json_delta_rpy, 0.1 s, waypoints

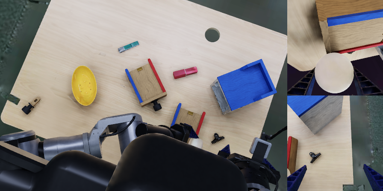R 231 -241 133, 57 0 -82, 1 -100 0, 102. L 195 -99 78, 17 -55 -82, 98 0 20, 65. Camera 118 24 1226, 15 6 -99, 35 -94 0

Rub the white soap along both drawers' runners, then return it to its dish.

{"right": {"position": {"x": 0.1, "y": 0.0, "z": 0.0}, "rotation": {"roll": 0.2, "pitch": 0.4, "yaw": -0.1}, "grip": 1.00}, "left": {"position": {"x": 12.6, "y": 1.3, "z": -1.9}, "rotation": {"roll": 0.5, "pitch": -0.4, "yaw": 0.6}, "grip": 0.24}}
